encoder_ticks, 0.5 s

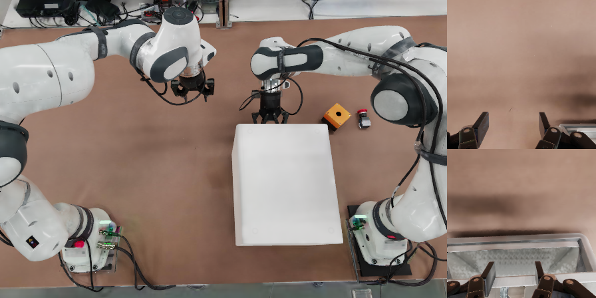R joints 24 37 13 -99 19 95 27, 320 -161 88, -75 -2 -66, 2 -100 1, 50. L joints -46 8 0 -114 -1 123 -46, 405 113 232, 0 0 -100, 1 -100 0, 62. Camera -95 12 1038, 36 1 -93, -2 -100 -2
2320,2471,2197,917,2263,3130,2357,50,1522,2145,2052,746,2038,3447,1527,62

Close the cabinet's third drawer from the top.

2317,2449,2213,867,2292,3129,2358,50,1522,2145,2052,746,2038,3447,1527,62
